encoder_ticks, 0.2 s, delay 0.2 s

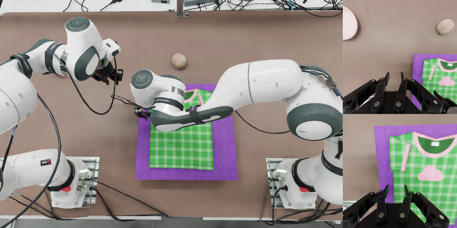R joints 43 40 33 -88 -22 121 83, 242 133 135, -3 2 -100, -5 -100 -1, 53. L joints 13 -18 -40 -142 -15 125 -18, 385 310 221, 0 0 -100, -1 -100 0, 40. Camera -39 31 1042, 32 2 -95, 0 -100 -2
2536,2499,2423,1050,1799,3423,2995,53,2192,1847,1591,436,1878,3473,1844,40

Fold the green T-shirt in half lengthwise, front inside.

2566,2541,2398,1093,1765,3414,3006,53,2192,1847,1591,436,1878,3473,1844,40
